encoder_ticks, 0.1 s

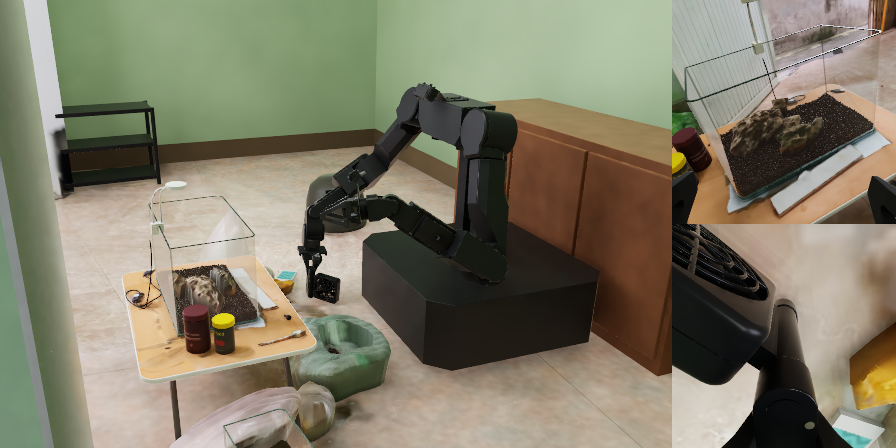R joints -18 40 38 -59 15 54 24, 333 -393 -182, 7 -4 -100, 99 -16 7, 21. L joints 11 -18 -1 116 19 -17 -41, 470 185 249, 92 -37 -14, -39 -90 -21, 99. Camera 988 1687 800, -32 -88 -34, -94 34 0
1842,2498,2481,1372,2213,2664,2327,21,2168,1840,2033,3372,2268,1856,1577,99

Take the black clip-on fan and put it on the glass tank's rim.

1845,2506,2466,1345,2190,2684,2355,0,2167,1829,2033,3365,2281,1837,1592,99
